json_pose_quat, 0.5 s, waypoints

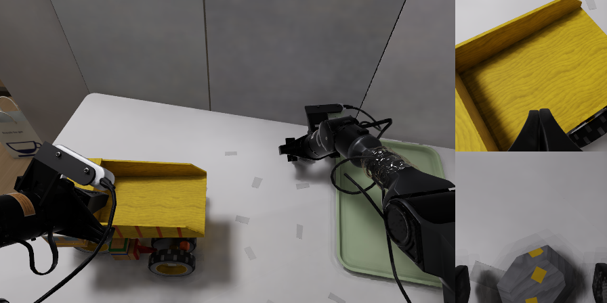R 545 -80 22, 46 18 -87, 35 -94 0, 77. L 197 242 238, 66 -21 -72, -31 -95 0, 0. Camera -20 -9 693, 61 14 -78, 22 -97 0
{"right": {"position": [0.545, -0.080, 0.022], "rotation": [0.048, -0.952, -0.172, -0.250], "gripper": 0.077}, "left": {"position": [0.197, 0.242, 0.238], "rotation": [0.057, 0.916, -0.144, 0.370], "gripper": 0.000}}

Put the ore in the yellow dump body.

{"right": {"position": [0.547, -0.081, 0.021], "rotation": [0.047, -0.950, -0.172, -0.255], "gripper": 0.020}, "left": {"position": [0.198, 0.242, 0.242], "rotation": [0.059, 0.912, -0.140, 0.380]}}
